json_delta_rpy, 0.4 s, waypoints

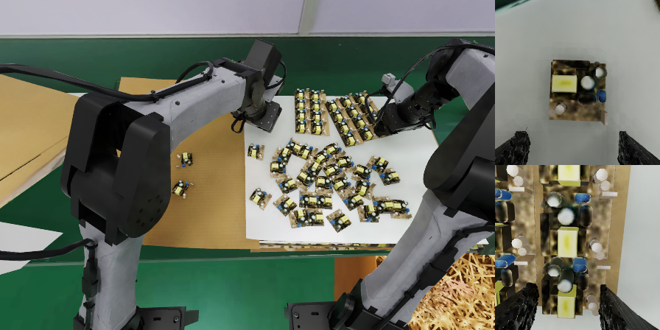R 427 -396 18, 21 6 -98, 23 -97 -1, 44. L 468 -69 23, 42 -23 -88, -50 -86 -1, 59. Camera 45 -18 523, 49 -2 -87, -3 -100 1

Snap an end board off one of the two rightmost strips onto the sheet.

{"right": {"rotation": {"roll": 0.1, "pitch": -0.5, "yaw": 0.1}, "grip": 0.46}, "left": {"position": {"x": 2.6, "y": -1.9, "z": 47.5}, "rotation": {"roll": -3.4, "pitch": -4.1, "yaw": 0.1}, "grip": 0.64}}
